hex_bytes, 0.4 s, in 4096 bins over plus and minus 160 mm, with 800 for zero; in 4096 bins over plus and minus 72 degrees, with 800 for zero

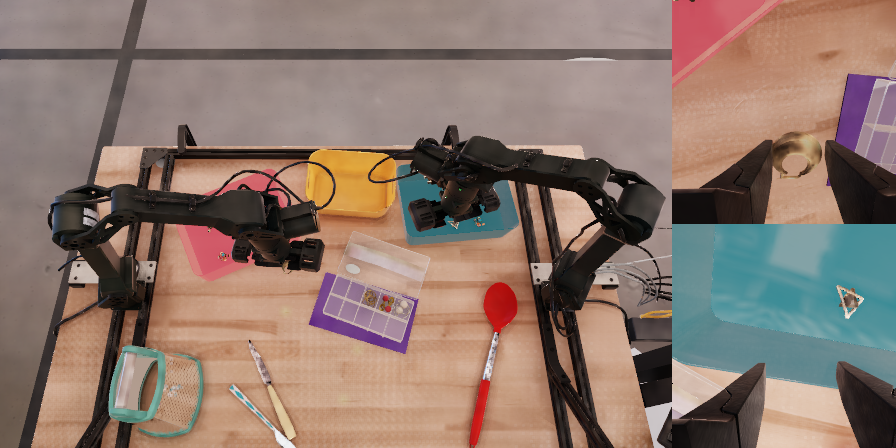R 239 955 440, 0 100 -2, 96 1 29, 35. L -101 958 344, 18 98 -1, 96 -18 -19, 27. Camera 1052, 0 91 41, 100 0 0

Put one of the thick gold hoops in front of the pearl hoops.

8EDA1EA138037F26ED91D6A3D749C876982AA08BB8
